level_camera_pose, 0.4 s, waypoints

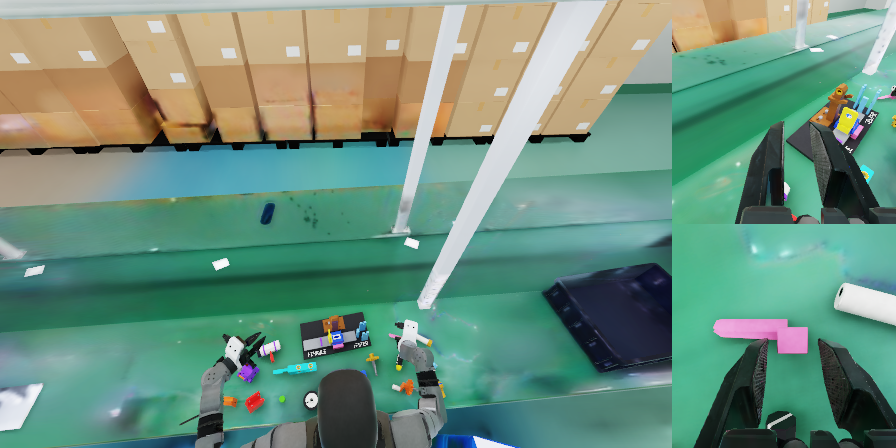R 255 1103 366, 14 86 49, 96 0 -28, 34. L -252 895 313, 58 23 78, 80 0 -60, 17. Camera 1129, -1 75 66, 100 1 0
R564776342514586549596500472034 L437724328558523578580500440017

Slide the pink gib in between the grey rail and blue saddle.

R563776342514586548596500472000
